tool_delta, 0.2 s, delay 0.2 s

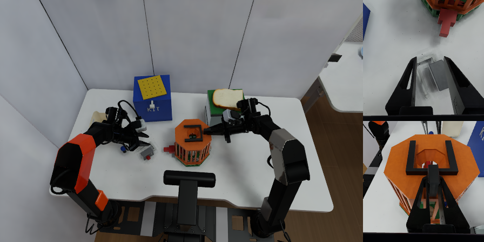R 108 747 440, -96 27 -5, -5 0 100, 12. L -146 832 444, 69 70 18, 25 0 -97, 35. Camera 933, 0 84 55, 100 0 0

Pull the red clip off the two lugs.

R500500500500500500488 L504517528490499508501
